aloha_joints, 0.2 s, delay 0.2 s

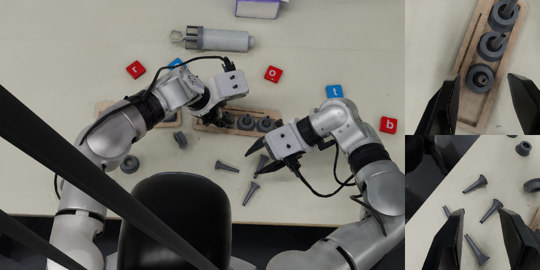R joints -69 -62 78 28 47 -38 80, 256 -104 95, -31 72 -62, 83 52 19, 33. L joints -95 17 -96 49 -72 31 -39, 374 -47 48, 14 -52 -84, -96 -29 2, 45. Camera -77 -31 955, 40 3 -91, 7 -100 0
[-1.665, 0.296, -1.678, 0.856, -1.255, 0.543, -0.673, 0.54, -1.201, -1.081, 1.357, 0.481, 0.822, -0.659, 1.400, 0.40]

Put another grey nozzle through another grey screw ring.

[-1.737, 0.406, -1.651, 0.688, -1.308, 0.650, -0.622, 0.54, -1.297, -1.102, 1.430, 0.303, 0.471, -0.598, 1.263, 0.39]
